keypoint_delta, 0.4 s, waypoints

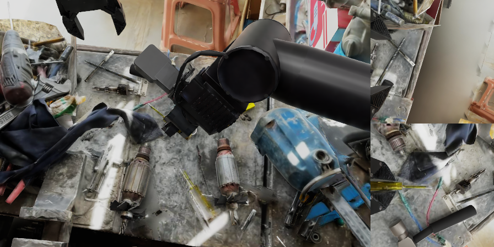R -27 662 262, -25 95 21, 64 0 77, 15. L -192 597 458, -2 100 7, 99 1 16, 74. Camera 725, 0 93 37, 100 0 0

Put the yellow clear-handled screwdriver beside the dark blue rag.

R482511536514500521498500495 L501500500503501499494500500
